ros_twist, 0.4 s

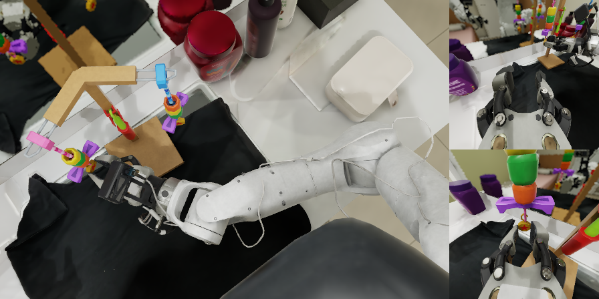R 479 108 151, 85 52 -9, 52 -85 0, 24. L 320 329 187, 86 -51 -9, -51 -86 0, 41. Camera 211 -7 980, 17 -13 -98, -61 -79 0

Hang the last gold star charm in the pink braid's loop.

right_twist: {linear: {x: -0.004, y: 0.005, z: -0.014}, angular: {x: 0.00, y: 0.00, z: 0.00}}
right_gripper: {position: 0.000}
left_twist: {linear: {x: 0.000, y: 0.000, z: 0.000}, angular: {x: 0.00, y: 0.00, z: 0.00}}
left_gripper: {position: 0.042}
